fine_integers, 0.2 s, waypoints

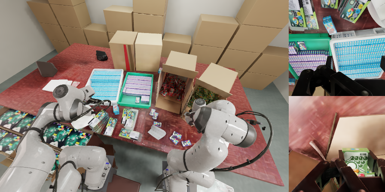R 466 -519 98, 15 -26 -95, 75 66 -6, 45. L 353 360 394, 47 2 -88, 2 100 3, 88. Camera -114 -45 1078, 64 4 -77, 9 -100 2
46623,-51909,9787,11784,26301,-2606,4535,35264,35968,39446,379,26481,339,8836

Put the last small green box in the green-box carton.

50427,-54403,8966,11135,26305,-2645,503,35265,35967,39445,379,26481,339,8847
